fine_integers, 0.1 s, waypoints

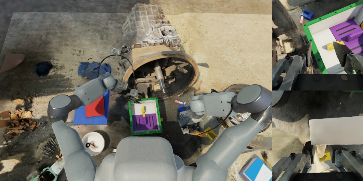R 278 -289 278, -23 -1 -97, 93 28 -23, 26. L 489 1 230, -13 -68 -72, -96 27 -9, 45. Camera 7 17 1583, 38 1 -93, 2 -100 -1
27846,-28910,27808,-17637,-23679,2252,2581,48927,110,22978,14754,-20137,6920,4467

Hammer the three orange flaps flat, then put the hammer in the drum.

29738,-30500,28628,-18164,-23634,2968,0,47586,-8,23646,14245,-20256,7040,4530
